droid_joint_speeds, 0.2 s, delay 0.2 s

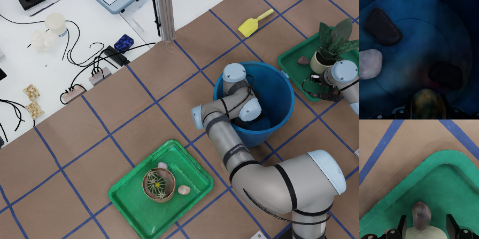R joints 85 -87 143 -163 -106 -137, 413 -351 53, 24 -29 -93, 77 64 -1, 55. L joints -109 -119 -94 -66 90 -239, 513 53 49, -17 4 -98, -62 77 14, 38. Camera 158 520 1454, 32 -20 -93, -61 -79 -4

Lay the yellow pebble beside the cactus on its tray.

[0.32, -0.36, -0.32, 0.81, -0.06, 0.43, 0.38, -0.01, 0.29, 0.15, -0.40, 0.01, -0.01, 1.00]
